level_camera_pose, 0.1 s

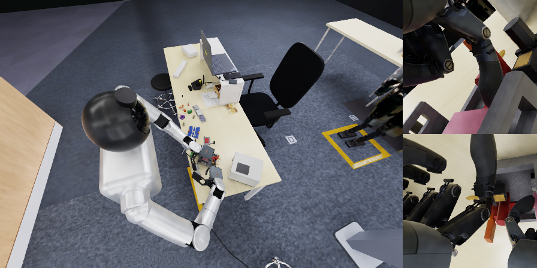R 34 1010 334, -34 94 2, 6 0 100, 33, tips 22 90 50, 6 149 132, -22 87 78, -43 102 82, -63 120 75. L 35 1047 483, 10 96 24, -94 1 34, 40, tips 20 -58 59, 15 -142 139, -18 -101 59, -38 -117 63, -56 -130 67. Camera 1081, 0 83 56, 100 0 0
R509753334466594502506500600033t500500500i500500500m500500500r500500500l500500500 L509762371510596524406501534040t500500500i500500500m500500500r500500500l500500500

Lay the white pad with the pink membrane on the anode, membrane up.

R509752334466594502506500600040 L509762370510597524406501534000
